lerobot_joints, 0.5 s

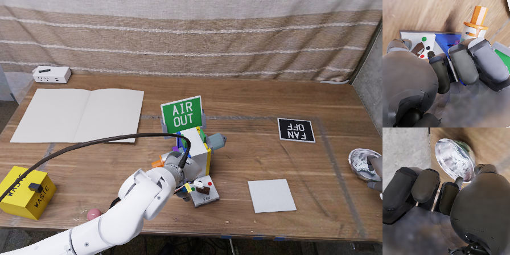R joints -101 -71 18 -99 -34 -18 -3, 480 -574 89, 35 -14 -93, -86 35 -37, 29, tips -13 -148 235, -11 -181 235, 4 -138 136, 28 -137 128, 36 -151 114. L joints 35 38 62 -133 80 29 -60, 428 -9 105, 4 13 -99, 97 -23 1, 35, tips -55 147 221, -54 190 223, -24 140 124, -1 144 121, 16 150 113. Camera 27 -1 824, 66 -2 -75, -1 -100 1
{"right_j1.pos": -101.1, "right_j2.pos": -70.5, "right_j3.pos": 18.2, "right_j4.pos": -98.8, "right_j5.pos": -33.8, "right_j6.pos": -17.6, "right_j7.pos": -3.3, "right_grip.pos": 31, "right_thumb_x.pos": -13.5, "right_thumb_y.pos": -148.3, "right_thumb_z.pos": 234.7, "right_index_x.pos": -10.9, "right_index_y.pos": -181.3, "right_index_z.pos": 234.6, "right_middle_x.pos": 3.6, "right_middle_y.pos": -138.4, "right_middle_z.pos": 136.0, "right_ring_x.pos": 28.4, "right_ring_y.pos": -136.7, "right_ring_z.pos": 127.7, "right_little_x.pos": 36.3, "right_little_y.pos": -150.9, "right_little_z.pos": 114.0, "left_j1.pos": 34.9, "left_j2.pos": 37.6, "left_j3.pos": 62.3, "left_j4.pos": -132.7, "left_j5.pos": 79.5, "left_j6.pos": 29.3, "left_j7.pos": -60.2, "left_grip.pos": 37, "left_thumb_x.pos": -55.5, "left_thumb_y.pos": 146.7, "left_thumb_z.pos": 221.5, "left_index_x.pos": -54.1, "left_index_y.pos": 189.6, "left_index_z.pos": 222.8, "left_middle_x.pos": -24.2, "left_middle_y.pos": 140.3, "left_middle_z.pos": 124.5, "left_ring_x.pos": -0.6, "left_ring_y.pos": 143.8, "left_ring_z.pos": 121.0, "left_little_x.pos": 16.0, "left_little_y.pos": 150.3, "left_little_z.pos": 113.2}

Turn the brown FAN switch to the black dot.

{"right_j1.pos": -100.0, "right_j2.pos": -68.5, "right_j3.pos": 18.6, "right_j4.pos": -98.9, "right_j5.pos": -36.0, "right_j6.pos": -16.5, "right_j7.pos": -2.0, "right_grip.pos": 30, "right_thumb_x.pos": -13.5, "right_thumb_y.pos": -148.3, "right_thumb_z.pos": 234.7, "right_index_x.pos": -10.9, "right_index_y.pos": -181.3, "right_index_z.pos": 234.6, "right_middle_x.pos": 3.6, "right_middle_y.pos": -138.4, "right_middle_z.pos": 136.0, "right_ring_x.pos": 28.4, "right_ring_y.pos": -136.7, "right_ring_z.pos": 127.7, "right_little_x.pos": 36.3, "right_little_y.pos": -150.9, "right_little_z.pos": 114.0, "left_j1.pos": 29.8, "left_j2.pos": 28.4, "left_j3.pos": 68.5, "left_j4.pos": -125.3, "left_j5.pos": 88.4, "left_j6.pos": 27.3, "left_j7.pos": -67.7, "left_grip.pos": 36, "left_thumb_x.pos": -55.5, "left_thumb_y.pos": 146.7, "left_thumb_z.pos": 221.5, "left_index_x.pos": -54.1, "left_index_y.pos": 189.7, "left_index_z.pos": 222.8, "left_middle_x.pos": -24.2, "left_middle_y.pos": 140.3, "left_middle_z.pos": 124.5, "left_ring_x.pos": -0.6, "left_ring_y.pos": 143.8, "left_ring_z.pos": 121.0, "left_little_x.pos": 16.0, "left_little_y.pos": 150.4, "left_little_z.pos": 113.2}
